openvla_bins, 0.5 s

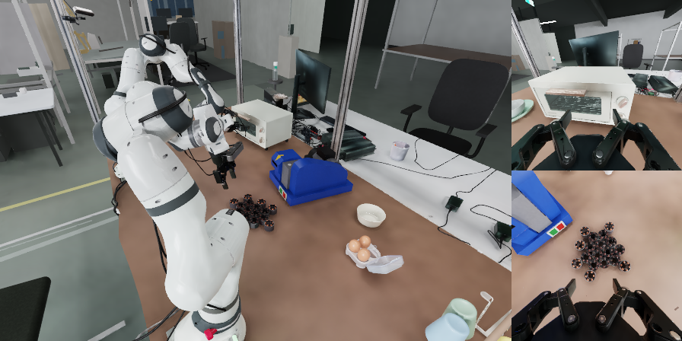R -113 55 1183, 28 85 45, -34 52 -78, 81. L -74 -276 1645, 63 -16 76, 75 37 -55, 88. Camera 853, 0 -83 -55

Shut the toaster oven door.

126 126 118 128 127 128 254 128 128 128 128 128 128 255
